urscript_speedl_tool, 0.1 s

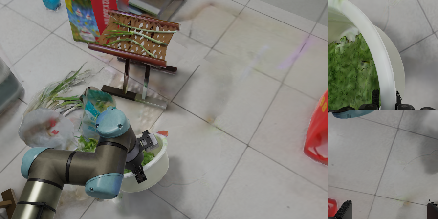R 175 712 70, 18 87 45, -94 2 34, 87. L -80 876 255, 14 99 -9, 43 -14 -89, 17. Camera 1139, 0 87 49, 100 0 0

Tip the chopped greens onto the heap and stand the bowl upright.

speedl(in_tool([0.000, 0.000, 0.000, 0.00, 0.00, 0.00]), a=5) # right
rq_move(0) # right
speedl(in_tool([-0.209, 0.009, -0.076, -0.72, 0.17, 0.41]), a=5) # left
rq_move(255) # left
